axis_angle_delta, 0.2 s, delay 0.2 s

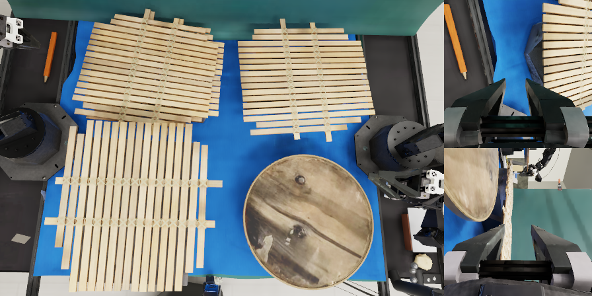R -90 -351 161, 23 97 0, 0 0 100, 31. L 195 440 172, 26 -48 -84, -16 -88 45, 25. Camera -184 28 791, 23 -5 -97, 2 -100 5

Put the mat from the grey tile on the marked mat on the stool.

right position: 0.6 9.2 3.4; rotation: -0.70 0.14 -0.70 6.6; gripper: 2.4
left position: 0.4 -4.9 0.0; rotation: -0.85 0.44 -0.30 31.3; gripper: 2.4
